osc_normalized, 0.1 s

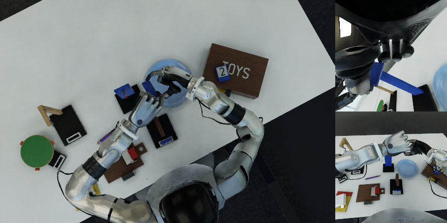R 333 -45 219, -9 96 -26, -99 -11 -4, 52, tips -10 -59 139, -11 -125 136, 5 -76 88, 19 -80 86, 30 -85 75. L 310 -29 243, 58 -37 -72, 9 -86 51, 27, tips -2 77 135, -4 117 134, 7 79 84, 22 81 85, 36 82 77. Camera 183 -22 1339, 6 -3 -100, -40 -92 0

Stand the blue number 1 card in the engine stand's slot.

[0.000, 0.000, 0.000, 0.000, 0.000, 0.000, 0.83, 0.000, 0.000, 0.000, 0.000, 0.000, 0.000, 0.000, 0.000, 0.000, 0.000, 0.000, 0.000, 0.000, 0.000, 0.000, 0.006, -0.004, -0.006, 0.000, 0.000, 0.000, 0.30, 0.000, 0.000, 0.000, 0.000, 0.000, 0.000, 0.000, 0.000, 0.000, 0.000, 0.000, 0.000, 0.000, 0.000, 0.000]
